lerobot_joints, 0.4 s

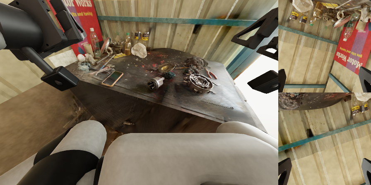R joints 34 69 127 -140 19 -49 -79, 319 -247 305, 93 0 -37, 11 95 28, 89. L joints 33 69 127 -140 20 -47 -79, 317 245 315, 94 -2 -34, -10 94 -32, 89. Torso joints 640. Base. Camera 64 59 373, 70 0 -71, 0 -100 0
{"right_j1.pos": 34.4, "right_j2.pos": 69.3, "right_j3.pos": 127.4, "right_j4.pos": -140.0, "right_j5.pos": 19.1, "right_j6.pos": -49.2, "right_j7.pos": -78.7, "right_grip.pos": 99, "left_j1.pos": 32.8, "left_j2.pos": 68.8, "left_j3.pos": 127.1, "left_j4.pos": -140.0, "left_j5.pos": 20.2, "left_j6.pos": -47.3, "left_j7.pos": -78.8, "left_grip.pos": 99, "t1.pos": 640.0, "forward.pos": 0.0, "left.pos": 0.0, "turn_left.pos": 0.0}

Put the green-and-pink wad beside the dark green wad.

{"right_j1.pos": 34.4, "right_j2.pos": 69.2, "right_j3.pos": 127.4, "right_j4.pos": -140.0, "right_j5.pos": 19.1, "right_j6.pos": -49.2, "right_j7.pos": -78.7, "right_grip.pos": 100, "left_j1.pos": 32.8, "left_j2.pos": 68.8, "left_j3.pos": 127.1, "left_j4.pos": -140.0, "left_j5.pos": 20.2, "left_j6.pos": -47.3, "left_j7.pos": -78.8, "left_grip.pos": 99, "t1.pos": 640.0, "forward.pos": 21.1, "left.pos": 1.4, "turn_left.pos": -0.1}
